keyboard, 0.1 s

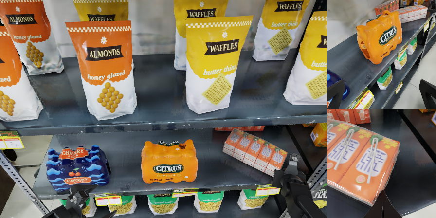R 448 816 515, 19 54 82, 97 0 -23, 0. L -194 679 335, 64 35 69, 68 16 -72, 99. Camera 869, -1 68 73, 100 2 0

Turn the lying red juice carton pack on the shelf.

R> a4 s1
